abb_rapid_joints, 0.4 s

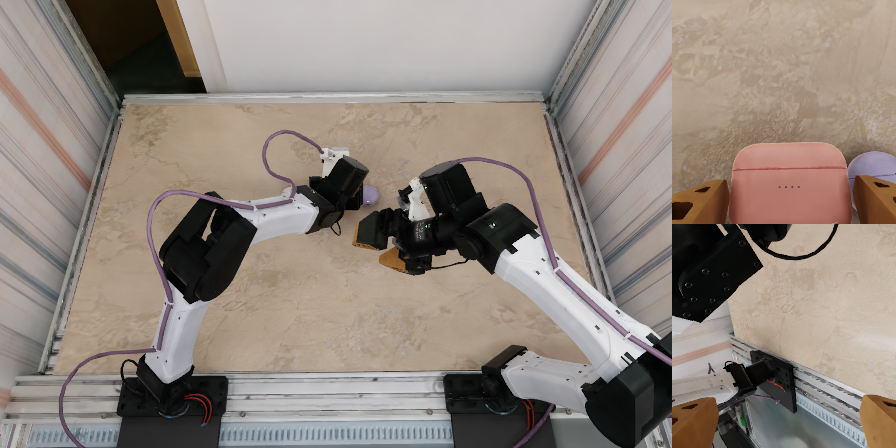R joints 33 66 58 -44 -35 54, 197 -64 228, 12 76 -64, -10 -64 -77, 69. L joints -43 124 81 -6 -26 -32, 445 -8 59, 74 -8 -66, -6 -100 6, 60. Camera -167 -7 962, 49 0 -87, -1 -100 -1
T_ROB_R: MoveAbsJ [32.9,66.3,58.5,-43.7,-35.1,53.9], vmax, fine, tool0;
T_ROB_R: g_MoveTo 68.9;
T_ROB_L: MoveAbsJ [-43.0,123.8,81.2,-5.7,-26.0,-32.0], vmax, fine, tool0;
T_ROB_L: g_MoveTo 60.1;

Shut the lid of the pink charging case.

T_ROB_R: MoveAbsJ [32.9,65.7,58.1,-42.9,-34.5,54.3], vmax, fine, tool0;
T_ROB_R: g_MoveTo 69.7;
T_ROB_L: MoveAbsJ [-43.0,128.0,81.4,-6.8,-30.6,-33.5], vmax, fine, tool0;
T_ROB_L: g_MoveTo 18.6;
